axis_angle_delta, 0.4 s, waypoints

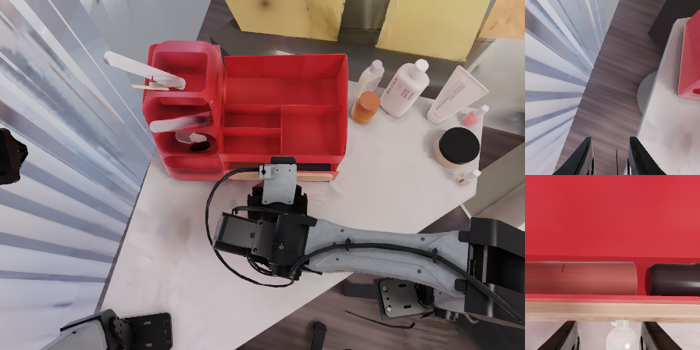R 239 -29 98, 75 -11 -65, -13 -99 2, 39. L 283 346 303, 46 -1 -89, -3 -100 0, 24. Camera 57 23 798, 28 -4 -96, -14 -99 0

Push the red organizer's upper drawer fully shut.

right position: 1.9 -0.8 1.3; rotation: -0.22 -0.96 -0.19 2.3; gripper: 4.0
left gripper: 2.3
